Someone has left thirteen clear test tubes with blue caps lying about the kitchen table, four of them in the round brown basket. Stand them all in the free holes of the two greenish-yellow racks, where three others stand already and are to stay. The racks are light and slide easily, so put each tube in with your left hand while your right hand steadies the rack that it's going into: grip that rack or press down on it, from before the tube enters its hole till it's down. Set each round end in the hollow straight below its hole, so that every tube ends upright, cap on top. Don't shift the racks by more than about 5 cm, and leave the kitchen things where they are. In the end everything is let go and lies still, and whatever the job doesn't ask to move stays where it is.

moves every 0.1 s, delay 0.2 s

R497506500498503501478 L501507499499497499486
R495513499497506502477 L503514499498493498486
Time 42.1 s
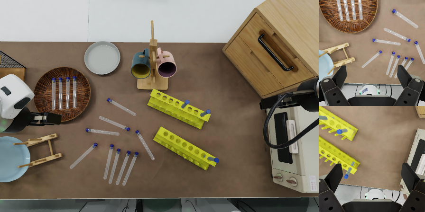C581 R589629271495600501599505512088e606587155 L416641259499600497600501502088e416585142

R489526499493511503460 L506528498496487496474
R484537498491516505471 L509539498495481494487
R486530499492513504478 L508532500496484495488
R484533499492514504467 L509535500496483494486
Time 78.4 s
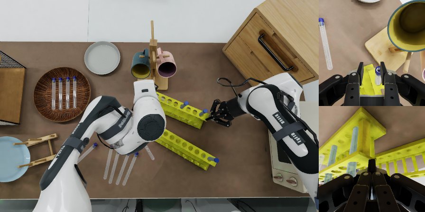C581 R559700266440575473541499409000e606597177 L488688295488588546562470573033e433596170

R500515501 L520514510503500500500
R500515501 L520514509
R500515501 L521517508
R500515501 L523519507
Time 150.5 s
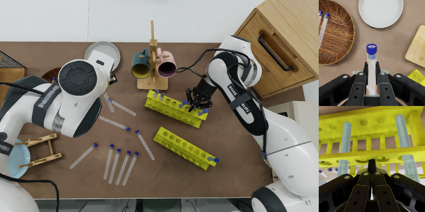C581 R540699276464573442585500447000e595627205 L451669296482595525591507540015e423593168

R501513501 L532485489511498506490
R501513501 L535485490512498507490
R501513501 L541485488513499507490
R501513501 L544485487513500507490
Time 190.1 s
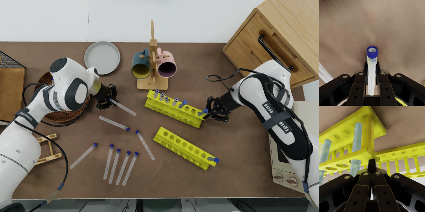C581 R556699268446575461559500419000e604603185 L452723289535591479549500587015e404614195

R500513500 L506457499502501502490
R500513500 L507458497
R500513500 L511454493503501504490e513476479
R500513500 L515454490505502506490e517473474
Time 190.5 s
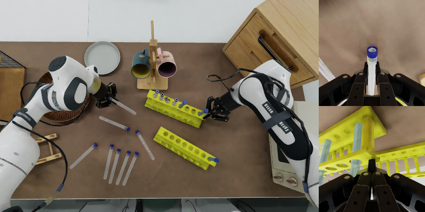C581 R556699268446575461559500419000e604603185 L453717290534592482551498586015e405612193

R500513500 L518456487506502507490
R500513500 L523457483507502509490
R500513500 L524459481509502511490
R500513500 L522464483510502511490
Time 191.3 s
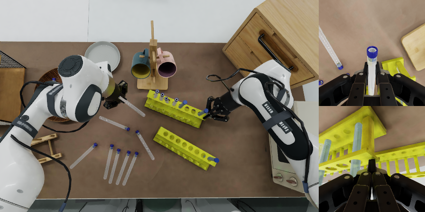C581 R556699268446575461559500419000e604603185 L468695287520598496560491579015e415600180

R500513500 L530472484513502511490
R500513500 L529474485512502510490
R500513500 L531474485513503509490
R500513500 L532475485513503509490
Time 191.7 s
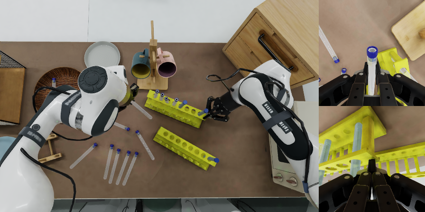C581 R556699268446575461559500419000e604603185 L478687284510599507566488574015e420596174

R500513500 L530477487512502509490
R500513500 L533478487513502510490
R500513500 L535478488514503510490
R500513500 L532480489513502508490
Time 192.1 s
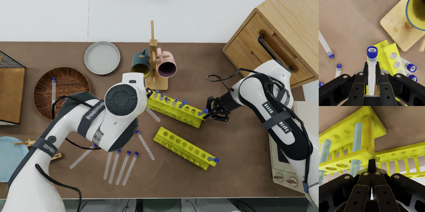C581 R556699268446575461559500419000e604603185 L489680281502598518571486569015e425594169

R500513500 L534480490513503508490
R500513500 L535479491514503509490
R500513500 L529482494512502508490
R500513500 L534482494513503508490
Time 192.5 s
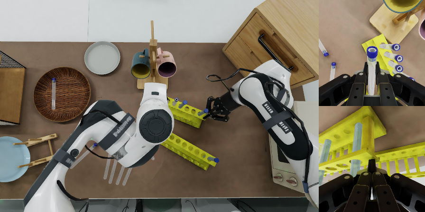C581 R556699268446575461559500419000e604603185 L499675279494595531577485562015e429593166

R500513500 L535481495515504510490
R500513500 L526485497511502508490
R500513500 L529487497512502508490
R500513500 L531488499513502509490
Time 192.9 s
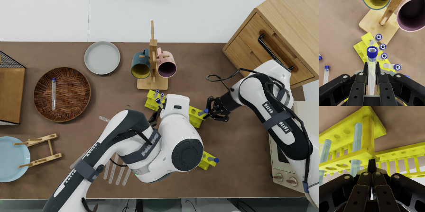C581 R556699268446575461559500419000e604603185 L510670276488588545583484553015e432593164

R500513500 L534489502515504511490
R500513500 L537490502516504512490
R500513500 L536492503517505512490
R500513500 L533493506517505512490
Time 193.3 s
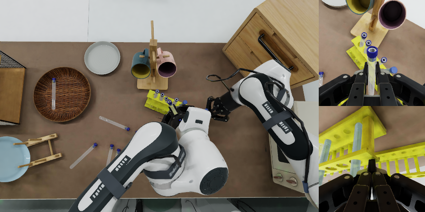C581 R556699268446575461559500419000e604603185 L520666275483579559589486544015e437595165

R500513500 L529495509518505512490
R500513500 L526496511518504512490
R500513500 L522497512518505511490
R500513500 L520498512518505511490
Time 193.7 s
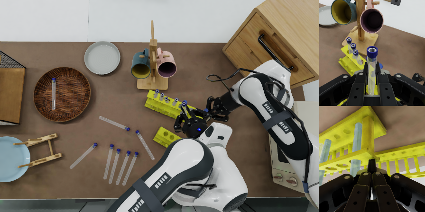C581 R556699268446575461559500419000e604603185 L530665276480564574594492533015e442598166

R500513500 L516500511516504510490
R500513500 L512501511515503508490
R500513500 L507501508510501505490
R500513500 L504502507507499502490
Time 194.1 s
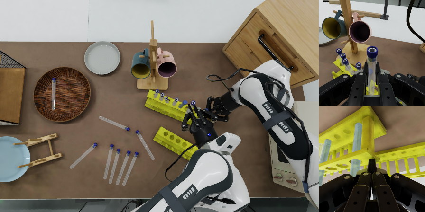C581 R556699268446575461559500419000e604603185 L536666278480548585597500523015e447601168

R500513500 L501503506505498500490
R500513500 L500503506505498499490
R500513500 L500505505504497499490
R500513500 L499507503503497498490
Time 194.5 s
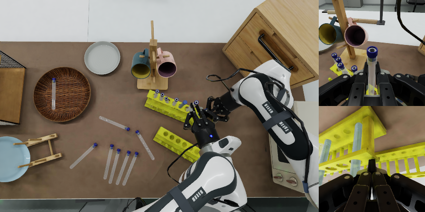C581 R556699268446575461559500419000e604603185 L537667280480544588598503521015e449602169

R500513500 L499507502502497498490
R500513500 L498504502502497498490
R500513500 L498501502502497498490
R500513500 L498499502502496498490
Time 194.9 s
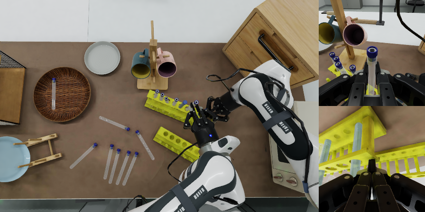C581 R556699268446575461559500419000e604603185 L538670280480543588598503520015e449603170

R500513500 L498498501502496498490
R500513500 L498498501502496498490
R500513500 L498498502502497497490
R500513500 L499498502502497498490
R500513500 L500499502
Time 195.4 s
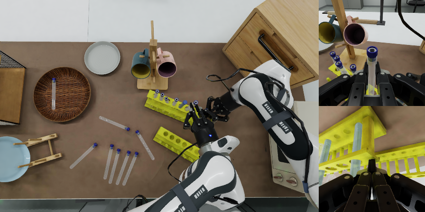C581 R556699268446575461559500419000e604603185 L537670280479542588598502522015e450603170

R500513500
R500513500
R500513500
R500513500
